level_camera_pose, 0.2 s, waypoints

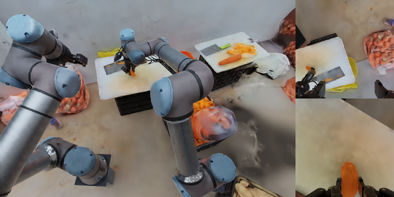R -109 826 748, -2 100 6, -70 3 -72, 32. L -330 531 529, 1 89 47, -100 -2 5, 88. Camera 1310, 1 84 54, 100 -1 0
R473706437498600506430503428032 L417633382501589547400498505088

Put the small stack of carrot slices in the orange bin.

R473704437497600506430503429000
